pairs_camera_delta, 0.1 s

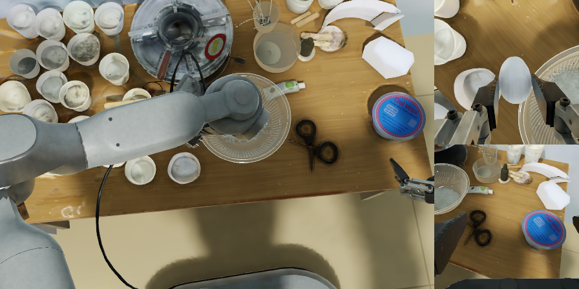R 361 8 986, -30 -60 74, 92 -39 6, 100. L -55 -24 1148, -25 15 96, 56 -78 27, 32. Camera 1237, 0 -21 -98

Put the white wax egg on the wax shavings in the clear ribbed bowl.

L: position x=+33 y=-15 z=+4 rotation rx=+1.6 ry=+1.1 rz=+0.8 grip=-12
